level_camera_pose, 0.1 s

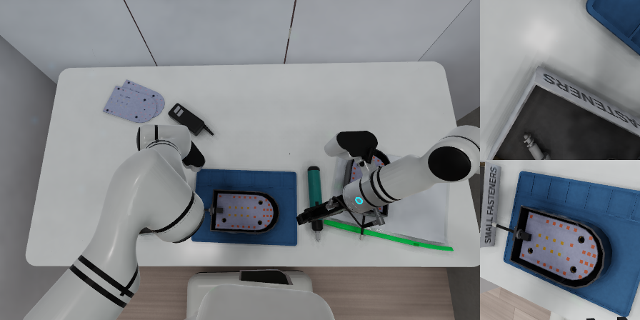R 123 689 71, -47 87 -17, 84 50 22, 22. L -250 823 123, -29 93 -21, 59 1 -81, 23. Camera 852, -3 96 29, 100 3 0
R531672268453587483584550522022 L438706281471593479559501419023

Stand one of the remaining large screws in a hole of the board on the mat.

L439707280469593478557500418023
